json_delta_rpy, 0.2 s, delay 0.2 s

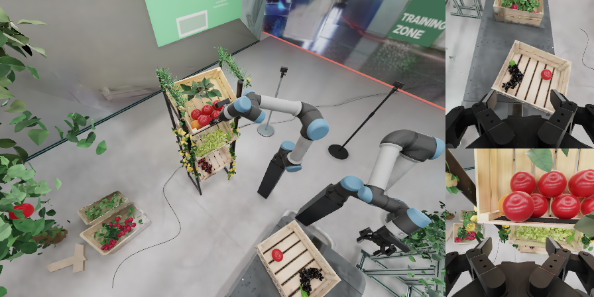R 445 -641 842, 5 -64 -77, -99 8 -13, 85. L 390 407 541, 56 -11 -82, 3 -99 15, 85. Camera 988 -97 1559, -45 -41 -79, -67 74 0

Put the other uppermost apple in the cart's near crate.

{"right": {"position": {"x": 0.9, "y": -11.0, "z": 2.3}}}
